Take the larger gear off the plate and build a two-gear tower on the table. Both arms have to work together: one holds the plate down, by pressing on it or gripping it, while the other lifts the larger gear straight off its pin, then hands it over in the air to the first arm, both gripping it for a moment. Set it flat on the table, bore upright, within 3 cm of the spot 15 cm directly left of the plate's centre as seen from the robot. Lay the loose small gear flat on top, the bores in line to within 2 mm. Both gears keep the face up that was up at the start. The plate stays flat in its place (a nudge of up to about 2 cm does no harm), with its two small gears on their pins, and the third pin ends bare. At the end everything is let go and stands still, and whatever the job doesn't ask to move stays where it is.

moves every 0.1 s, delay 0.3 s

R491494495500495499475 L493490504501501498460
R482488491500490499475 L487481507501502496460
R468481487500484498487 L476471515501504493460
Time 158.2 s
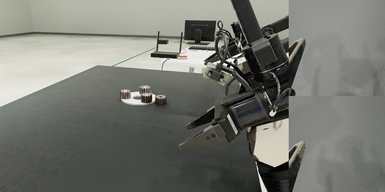C520 R568556516415548519524504597101 L521558356416551522529506596101

R459479483499480497500 L469468520501504491460
R451482482499477497500 L463472525500504490460
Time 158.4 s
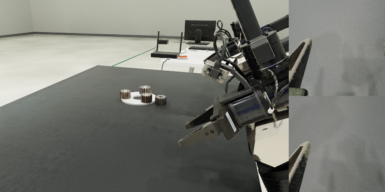C520 R566555514414549514518504598083 L520556357417551523529505595077

R446487483499476497500 L461478528499505491463
R444495482497475497500 L461485530498504491478
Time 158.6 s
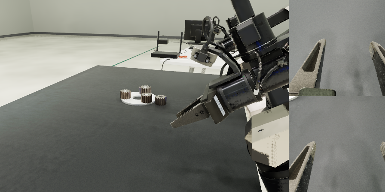C520 R560550511413549503505503600077 L515549360420554526532502595046

R443501487498477498500 L461490534498504491500
R444510488497476500500 L467495548500510491500
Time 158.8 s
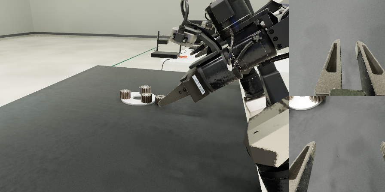C520 R550546506413549488487502599077 L508543365423557529535499594013

R444516489496476501500 L466499544498506493500
R448527493496477501500 L470504547497506493500
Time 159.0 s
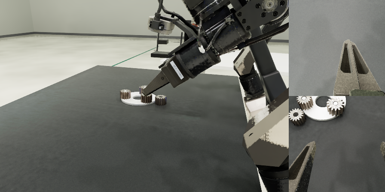C520 R537543501418548468465503594077 L498538372428562532538497592000

R451532493495477503500 L472507549497506494500
R457542496493478504500 L477510552497506494500
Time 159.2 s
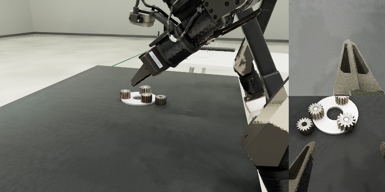C520 R529544499423545455451503587077 L493537378431564533541496591000

R462548497493479505500 L480513552497505495500
R472551500493482504500 L486516554497506495500
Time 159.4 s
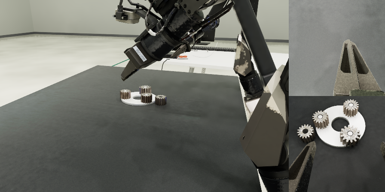C520 R520547496430541441436503577077 L487537387434567535544496590000

R479549500493484504500 L490518555497506495500
R487539501495490503500 L495519555497506496500
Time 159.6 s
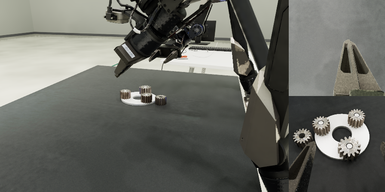C520 R512553494439534428424501565077 L483538397438569536546495588000

R493529502496494502500 L497520555497505497500
R497514502498497501500 L503522554496506497500
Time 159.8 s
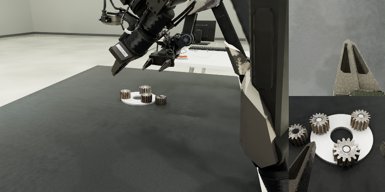C520 R507561493448528419416500554077 L480540407441571538549495587000

R497506502 L506523554496506497500
R498501502 L511525553497506498500
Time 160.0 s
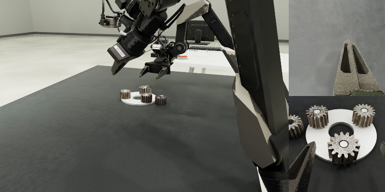C520 R505568493453524415412501548077 L479542417443573539552495585000

R499501502 L514525552497505498500
L519525550497505498500
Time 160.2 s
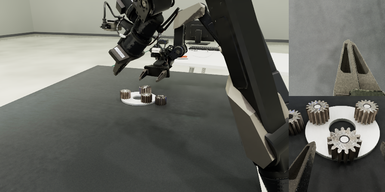C520 R505570493455522414411501547077 L479545427446574540555495583000

L521525549497506499500
L525526547497506499500
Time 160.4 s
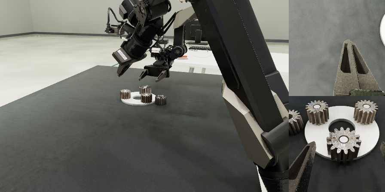C520 R505570493455522414411501546077 L481549437448575541558496582000

L527527545497505499500
L531526543497505499500
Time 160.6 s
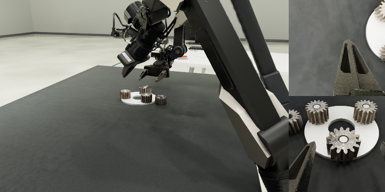C520 R505570493455523414412500547077 L484553447450576542560496580000

L533527542497506499500
L535526538497506500500
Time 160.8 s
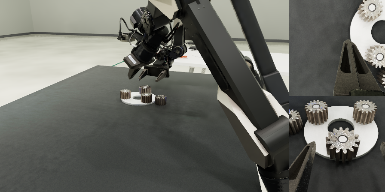C520 R505570493455523414412500547077 L489557456452577542563497578000

L534525533497504500500
L527520524498503500500
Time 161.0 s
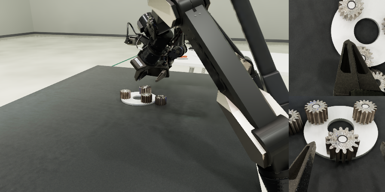C520 R505570494455522414412500547077 L494560464453577543565497576000

L519515517498503500500
L509509508
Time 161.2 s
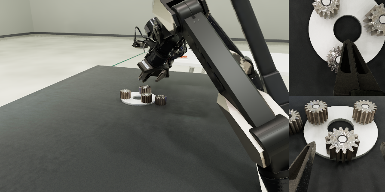C520 R505570494455522414412500547077 L500564471455578544567498574000

L503504503
hold
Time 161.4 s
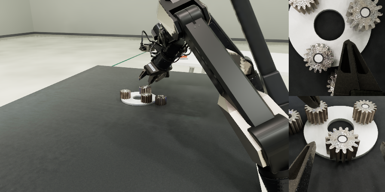C520 R505570494455522414412500547077 L506568476456579544569499572000

hold
R498505494 L499508498
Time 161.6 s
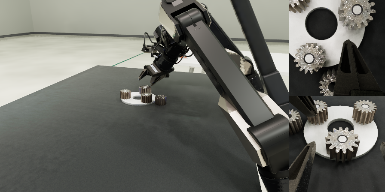C520 R505570494455522414412500547077 L507569477457579544570499571000

R495510488 L500516497
R494517483 L501526496
R494523482 L499531496
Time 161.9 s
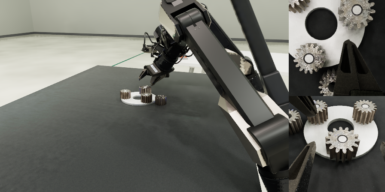C520 R504570494454522414412500547077 L507569477457579544570499572000

R496523484 L499531497
R497522487 L500528497
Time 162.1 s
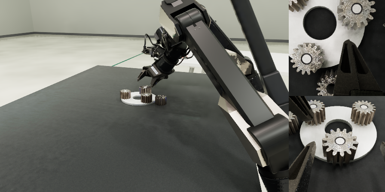C520 R502572491454522414412498547077 L508572477456578545569498572000

R498515491 L500521497
R499511494 L499515497
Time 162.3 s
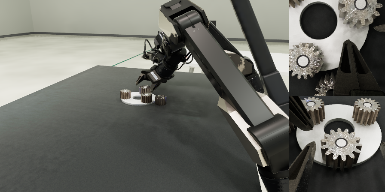C520 R501576489454522414412498547077 L507576477456578544569498572000

R499506496 L499509498
R499502497 L499506498
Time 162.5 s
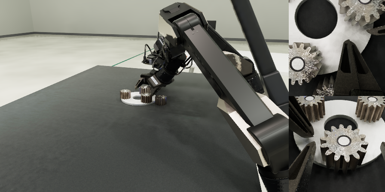C520 R501579487454522414412499547077 L508580477456578544569499572000

R500501498 L499506498
L499506497
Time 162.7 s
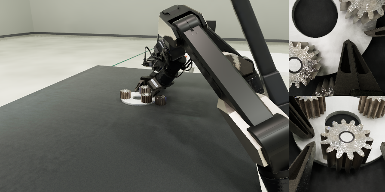C520 R501581486455522414412500547077 L508582477456578544569499572000

L499505497
L500505497
